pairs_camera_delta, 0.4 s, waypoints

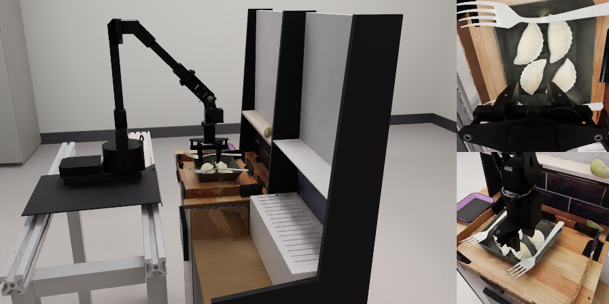R -51 18 1148, 0 95 32, 100 -3 8, 36. Camera 451, 0 -94 -33

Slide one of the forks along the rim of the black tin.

position x=+7 y=-5 z=-13 rotation rx=+0.0 ry=-24.3 rz=-8.7 grip=-10
